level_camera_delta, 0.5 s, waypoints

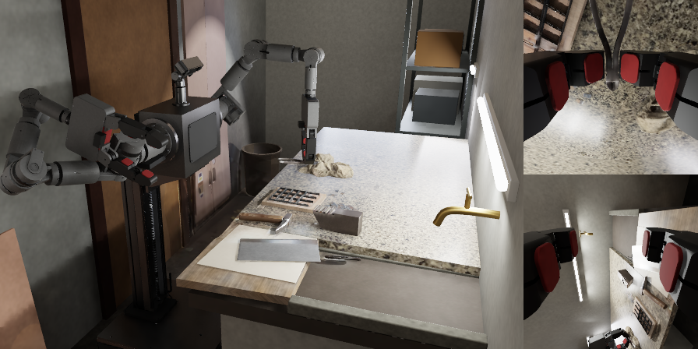R -310 458 1366, 88 36 -29, -34 93 14, 106. L 200 688 2037, 0 100 -1, -1 1 100, 3. Camera 798, 0 34 94, 100 0 0

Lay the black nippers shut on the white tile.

R500500500500500500500 L416505327484436522497
